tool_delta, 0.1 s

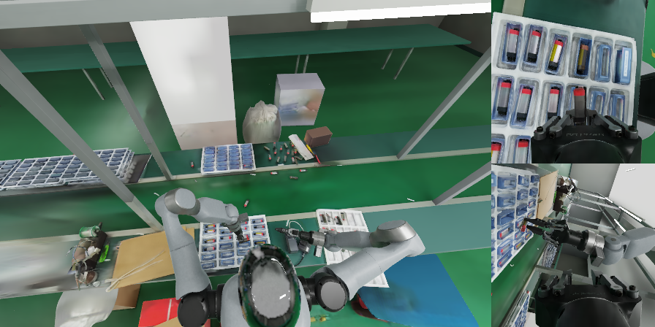R 149 1055 401, -97 -3 23, -3 -97 -24, 32. L -46 1218 397, 22 97 -13, 22 -18 -96, 19. Camera 1298, -2 77 64, 100 3 0

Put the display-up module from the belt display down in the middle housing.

R501500500500500500501 L496502509505492506488
